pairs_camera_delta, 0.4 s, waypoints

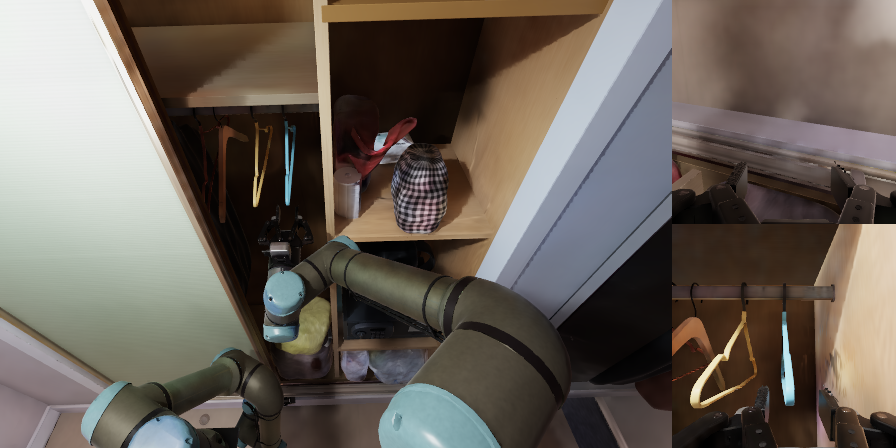R -127 -31 859, -3 -85 52, 100 -3 0, 43. L -236 850 1561, 32 44 84, -94 27 22, 70. Camera 1962, -2 -69 -73

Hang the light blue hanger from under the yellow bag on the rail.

R: position x=+1 y=+51 z=-50 rotation rx=+0.1 ry=+0.0 rz=-0.1 grip=+1 | L: position x=+0 y=+0 z=+0 rotation rx=+0.1 ry=+0.0 rz=+0.0 grip=-1
